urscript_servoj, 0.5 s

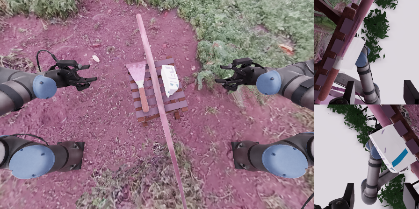R joints -73 -87 -133 -126 199 -41, 332 -251 280, 2 100 8, -58 8 -81, 53. L joints 77 -94 135 -56 -201 47, 343 274 274, 12 -99 10, 46 14 87, 54. Camera 74 3 750, 27 0 -96, 0 -100 0
servoj([-1.2813, -1.5126, -2.3202, -2.1916, 3.4668, -0.7232]) # right
rq_move(100) # right
servoj([1.3382, -1.6406, 2.3644, -0.9812, -3.5097, 0.8198]) # left
rq_move(99) # left

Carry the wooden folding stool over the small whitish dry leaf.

servoj([-1.1802, -1.4779, -2.3865, -2.2442, 3.6521, -0.8586]) # right
rq_move(101) # right
servoj([1.2311, -1.6818, 2.4309, -0.9212, -3.6952, 0.9446]) # left
rq_move(100) # left
